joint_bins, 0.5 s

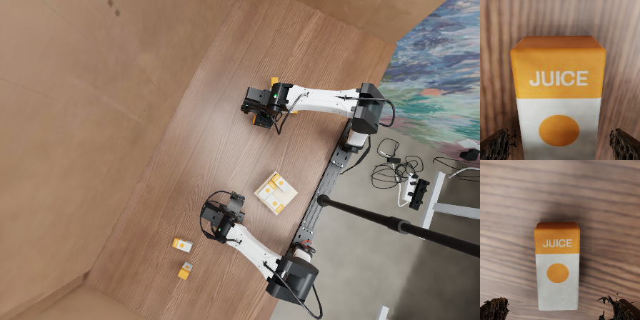R joints 10 112 86 -60 0 -2, 385 -186 85, 10 2 -99, 21 -98 0, 61. L joints -2 108 66 -47 -1 84, 327 243 29, 1 1 -100, -100 -8 -1, 60. Camera 366 72 964, 3 -6 -100, -90 -44 0

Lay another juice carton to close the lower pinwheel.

128 128 128 128 128 128 174 128 131 126 132 125 130 172
